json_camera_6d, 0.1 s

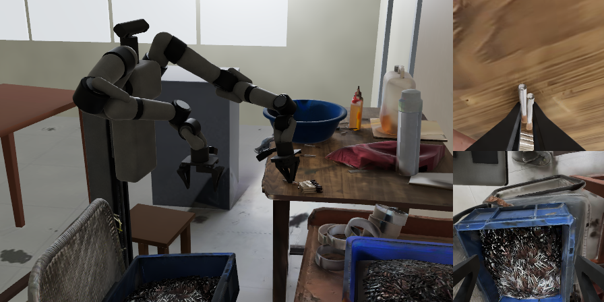R -78 112 1675, 4 94 33, 95 7 -31, 89. L 217 96 1795, 21 96 21, 58 -29 76, 10. Camera 719, 0 -94 -34
{"right": {"position": [-0.078, 0.112, 1.675], "rotation": [0.314, -0.328, 0.891, 0.949, 0.070, -0.309], "gripper": 0.089}, "left": {"position": [0.217, 0.096, 1.795], "rotation": [-0.790, 0.040, 0.612, 0.577, -0.290, 0.763], "gripper": 0.010}}

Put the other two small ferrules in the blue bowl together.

{"right": {"position": [-0.078, 0.112, 1.675], "rotation": [0.313, -0.329, 0.891, 0.949, 0.070, -0.308], "gripper": 0.089}, "left": {"position": [0.218, 0.096, 1.796], "rotation": [-0.791, 0.035, 0.610, 0.577, -0.289, 0.764], "gripper": 0.000}}
